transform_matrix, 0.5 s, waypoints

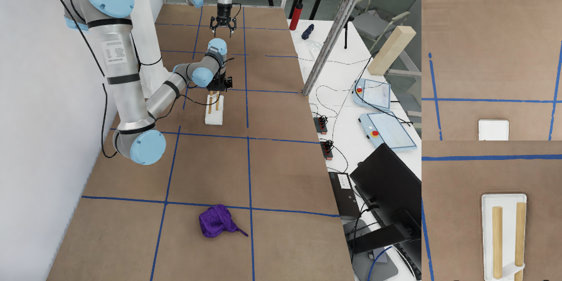R 409 -247 207, 2 25 -97, -100 2 -2, 88. L 418 107 300, 0 -26 -97, 100 -1 0, 87. Camera 424 -1127 1005, -3 57 -82, 100 6 1
right matrix: -0.017 -1.000 0.025 0.409 -0.968 0.022 0.251 -0.247 -0.251 -0.020 -0.968 0.207; gripper: 0.088
left matrix: 0.010 1.000 -0.001 0.418 0.965 -0.010 -0.261 0.107 -0.261 0.002 -0.965 0.300; gripper: 0.087

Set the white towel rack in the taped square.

right matrix: -0.010 -1.000 0.024 0.409 -0.968 0.016 0.251 -0.250 -0.252 -0.021 -0.968 0.219
left matrix: 0.012 1.000 -0.006 0.418 0.967 -0.013 -0.253 0.108 -0.253 -0.003 -0.967 0.301
